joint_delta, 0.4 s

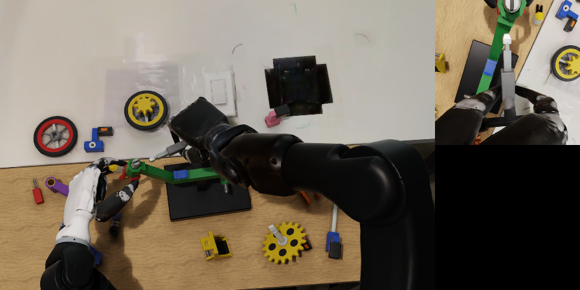R joints -119 -20 127 2 60 20 -16, 485 44 201, 0 25 -97, 93 36 9, 13, tips 14 92 167, 13 124 187, 6 91 124, -8 97 116, -31 110 118. L joints -29 -9 26 -34 68 24 -72, 453 138 184, 40 -81 -42, 91 41 6, 32, tips -12 95 163, -12 149 170, -3 110 116, 11 112 111, 35 114 109. Camera 139 15 1118, 35 -4 -94, -12 -99 0

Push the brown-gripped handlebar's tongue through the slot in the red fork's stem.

R496513506457561521384487t500500500i500499500 L500500500500500500500468t499499500i500499500
